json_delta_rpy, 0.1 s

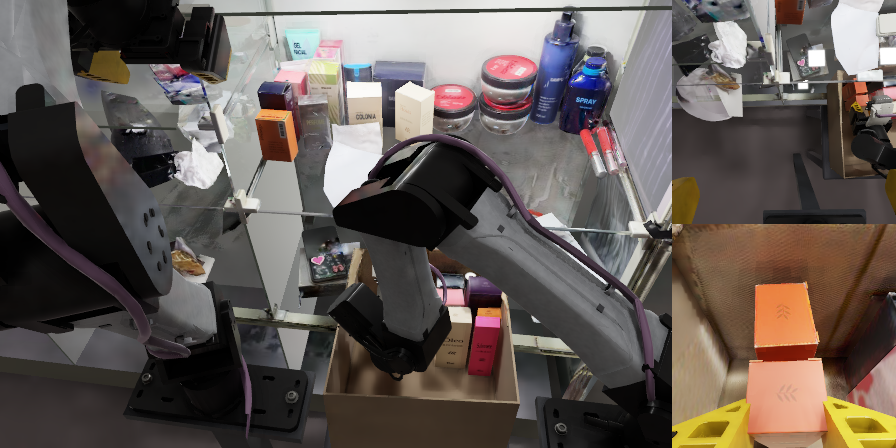R 267 51 -174, 81 5 -58, 7 -100 2, 31. L 197 278 305, 47 1 -88, 2 -100 0, 94. Camera -243 5 552, 68 18 -71, 16 -98 -8

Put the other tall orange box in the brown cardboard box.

{"right": {"position": {"x": -0.4, "y": -0.4, "z": -0.6}, "grip": 0.25}}
